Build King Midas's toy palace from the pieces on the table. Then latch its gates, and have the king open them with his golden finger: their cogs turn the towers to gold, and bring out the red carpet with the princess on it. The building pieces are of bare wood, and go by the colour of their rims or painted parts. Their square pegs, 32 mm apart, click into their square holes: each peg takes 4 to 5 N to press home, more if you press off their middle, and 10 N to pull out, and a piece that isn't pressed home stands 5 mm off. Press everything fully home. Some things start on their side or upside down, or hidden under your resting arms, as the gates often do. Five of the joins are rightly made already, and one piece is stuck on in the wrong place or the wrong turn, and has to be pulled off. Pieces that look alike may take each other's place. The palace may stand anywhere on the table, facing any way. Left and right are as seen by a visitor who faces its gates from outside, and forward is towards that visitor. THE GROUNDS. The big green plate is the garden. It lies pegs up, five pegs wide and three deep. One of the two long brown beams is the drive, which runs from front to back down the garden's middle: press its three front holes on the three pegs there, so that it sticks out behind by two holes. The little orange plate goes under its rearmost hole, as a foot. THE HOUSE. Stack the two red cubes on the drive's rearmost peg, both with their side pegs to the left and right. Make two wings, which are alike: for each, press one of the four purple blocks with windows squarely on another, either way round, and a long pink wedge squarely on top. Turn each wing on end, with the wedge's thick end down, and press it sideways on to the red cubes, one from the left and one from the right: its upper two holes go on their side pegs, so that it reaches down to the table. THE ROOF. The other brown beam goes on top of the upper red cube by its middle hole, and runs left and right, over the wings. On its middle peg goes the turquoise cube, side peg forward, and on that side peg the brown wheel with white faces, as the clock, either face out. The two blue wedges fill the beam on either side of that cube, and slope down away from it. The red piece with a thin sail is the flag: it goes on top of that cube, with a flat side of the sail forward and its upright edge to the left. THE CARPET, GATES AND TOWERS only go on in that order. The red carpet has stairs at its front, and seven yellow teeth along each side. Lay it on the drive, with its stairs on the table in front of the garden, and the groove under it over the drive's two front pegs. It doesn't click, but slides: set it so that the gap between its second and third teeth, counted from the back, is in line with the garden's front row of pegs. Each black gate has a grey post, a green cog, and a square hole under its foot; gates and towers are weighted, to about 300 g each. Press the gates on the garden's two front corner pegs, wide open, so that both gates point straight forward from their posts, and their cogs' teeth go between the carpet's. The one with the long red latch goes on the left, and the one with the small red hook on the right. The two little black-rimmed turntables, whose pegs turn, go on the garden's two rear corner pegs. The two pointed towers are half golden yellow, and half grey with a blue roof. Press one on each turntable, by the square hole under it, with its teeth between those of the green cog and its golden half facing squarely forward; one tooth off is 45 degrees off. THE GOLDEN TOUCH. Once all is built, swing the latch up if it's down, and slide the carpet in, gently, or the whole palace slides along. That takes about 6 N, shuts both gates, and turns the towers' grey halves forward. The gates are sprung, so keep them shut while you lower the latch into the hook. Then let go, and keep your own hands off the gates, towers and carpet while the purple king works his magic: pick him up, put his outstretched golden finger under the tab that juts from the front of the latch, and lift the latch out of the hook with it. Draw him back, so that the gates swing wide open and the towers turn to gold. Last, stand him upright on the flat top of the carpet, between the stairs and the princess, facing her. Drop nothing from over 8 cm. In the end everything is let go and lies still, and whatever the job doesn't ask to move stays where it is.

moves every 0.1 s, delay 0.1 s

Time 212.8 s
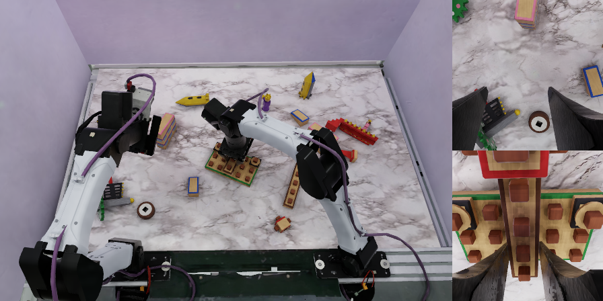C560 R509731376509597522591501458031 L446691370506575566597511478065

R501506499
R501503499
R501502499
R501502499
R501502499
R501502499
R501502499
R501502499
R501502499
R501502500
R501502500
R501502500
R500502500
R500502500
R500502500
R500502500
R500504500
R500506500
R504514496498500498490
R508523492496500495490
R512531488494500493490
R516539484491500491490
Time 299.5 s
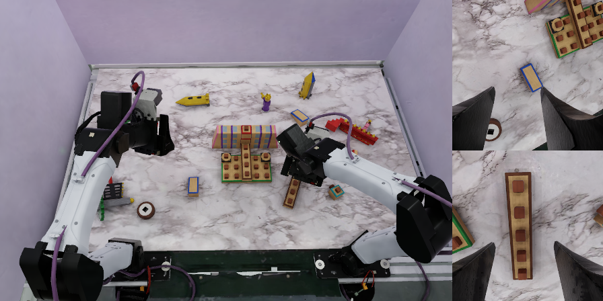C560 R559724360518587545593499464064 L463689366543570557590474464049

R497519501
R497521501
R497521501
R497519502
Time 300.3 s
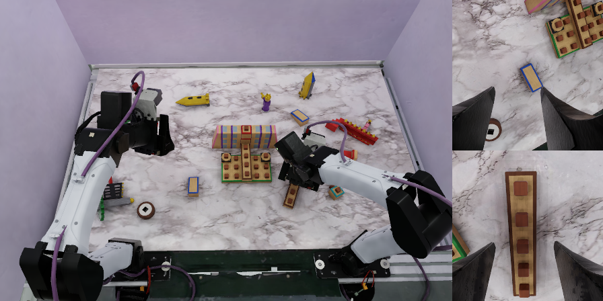C560 R559732360517587547594500465064 L463689366543570557590474464049

R498514500
R498515499
R498512499
R498508500
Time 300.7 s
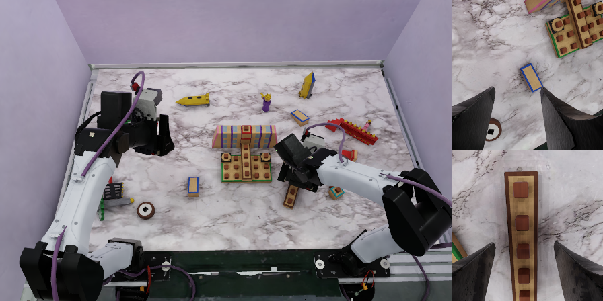C560 R559735360517587547594501465064 L463689366543570557590474464049

R498505500
R498505500
R499505499
R499505499
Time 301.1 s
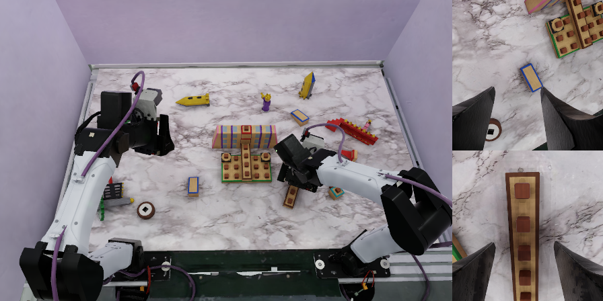C560 R558735361517587547594501465064 L463689366543570557590474464049

R499505498
R499505498
R499505498
R499505498
R499505498
R499505499
R499503499
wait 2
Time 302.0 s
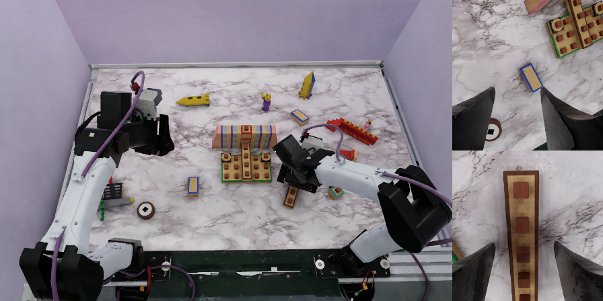C560 R558736360518587546594500465064 L463689366543570557590474464049

hold
R499500500499500500460
R499500500499500500460
R499500500499500500460
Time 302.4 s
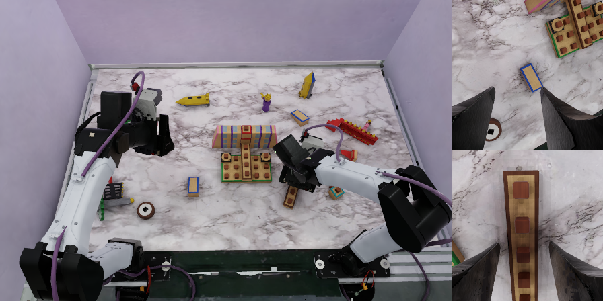C560 R558736360518587546594500465042 L463689366543570557590474464049

R499499500500500500469
R499499500500500500469
R499499500500500500469
hold
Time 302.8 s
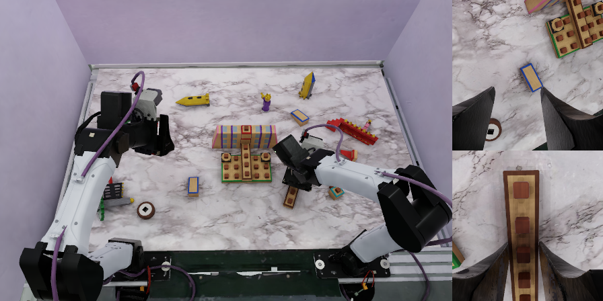C560 R558736360518587546594500465031 L463689366543570557590474464049

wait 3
R499490501
R498481502
R495462505498497500490
R493445508498495500490
R489432510495489500490
R489429508492483499490
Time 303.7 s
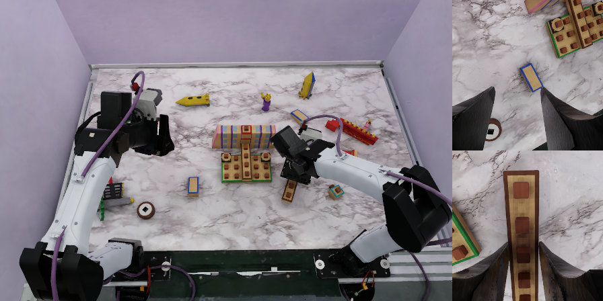C560 R555727363517587546594500466031 L463689366543570557590474464049

R490433505489478497490
R492441502487475495490
R496456499484473493490
R498465497484472493490
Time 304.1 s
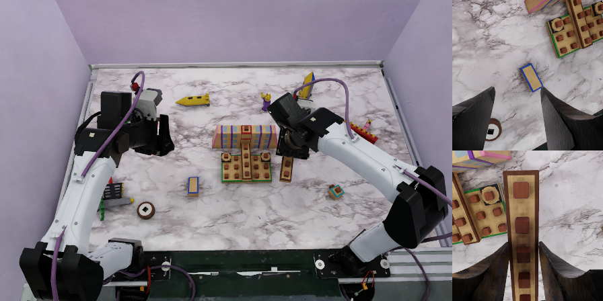C560 R547704369507588546599501484031 L463689366543570557590474464049

R498472497485471494490
R496476498487471496490
R494482501488470497490
R493488504489470499490
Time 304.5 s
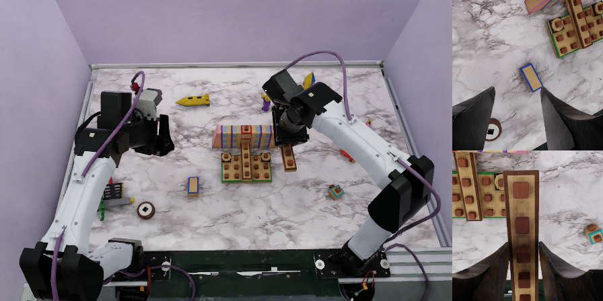C560 R544695371501593537599495509031 L463689366543570557590474464049

R491494506490470500490
R490497508492470501490
R489499509493469502490
R488499510495469503490
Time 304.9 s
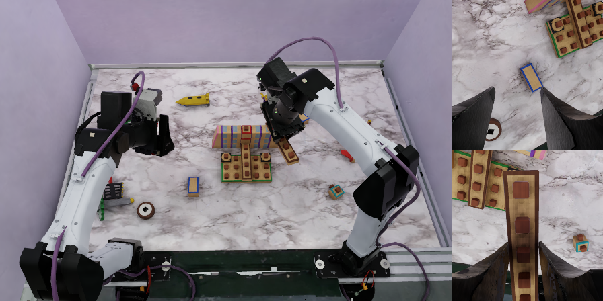C560 R539694374494596529594496535031 L463689366543570557590474464049

R488500510496469504490
R488501510496469505490
R488502510497469506490
R488503510498470507490
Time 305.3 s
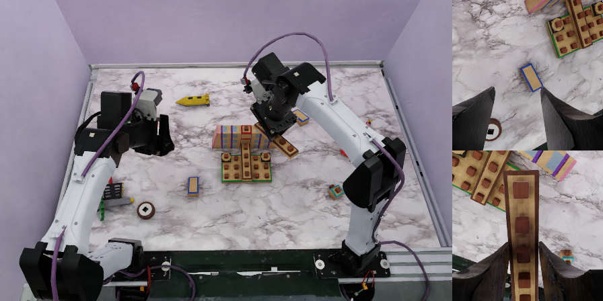C560 R535695377486597522581499559031 L463689366543570557590474464049

R487504509499470507490
R486503509500470508490
R483502513501469510490
R481501515502469511490
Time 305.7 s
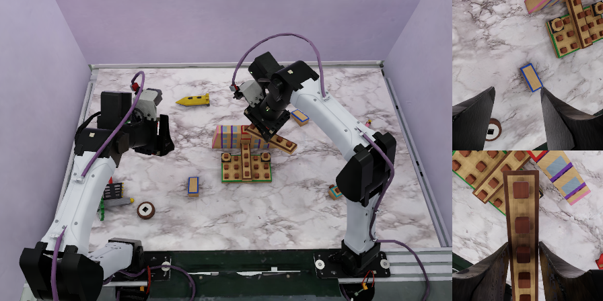C560 R532699379479597514563503578031 L463689366543570557590474464049

R479499520503470512490
R478497522504470512490
R477495524504470513490
R477495523504470513490
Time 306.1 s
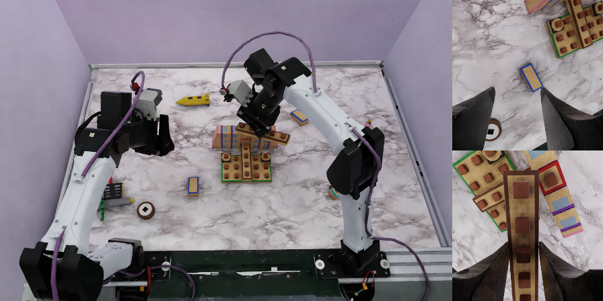C560 R525701384469595509540505592031 L463689366543570557590474464049

R479496521503471513490
R482497517503473512490
R486496512502478510490
R490498508501481509490
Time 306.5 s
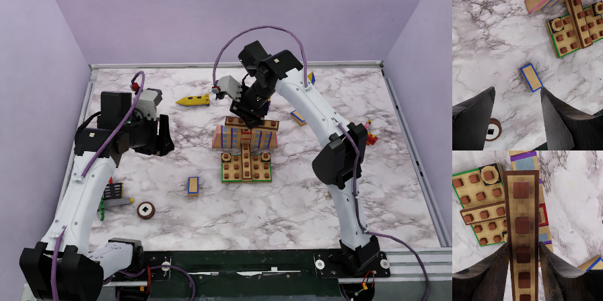C560 R518702392460591504516502599031 L463689366543570557590474464049

R492498505501484509490
R494499504500486508490
R495499504500489508490
R497500503499492508490
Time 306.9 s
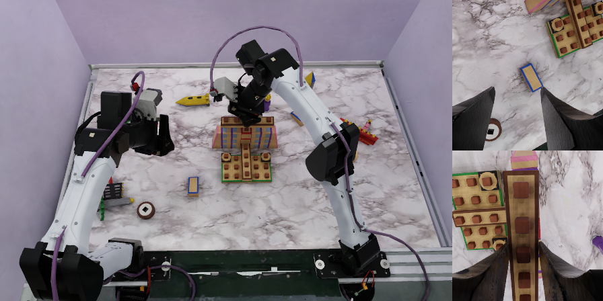C560 R515703394456590501503501600031 L463689366543570557590474464049

R499503501499494507490
R500504500499496506490
R500500502500497506490
R498488504503498508490
